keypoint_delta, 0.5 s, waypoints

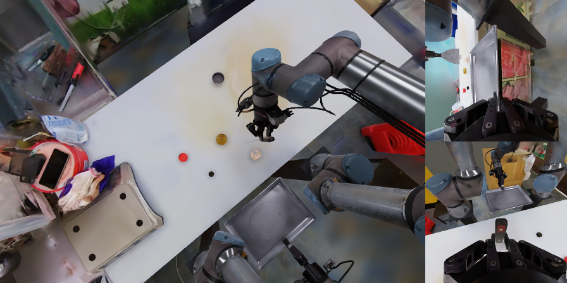R 203 691 132, 20 83 -51, -93 0 -37, 26. L 329 868 -315, -50 60 62, 38 80 -47, 7. Camera 904, 0 99 16, 100 0 0

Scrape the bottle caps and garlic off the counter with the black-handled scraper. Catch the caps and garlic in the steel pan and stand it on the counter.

R491501489484490480532490498 L520556524496492504502503497
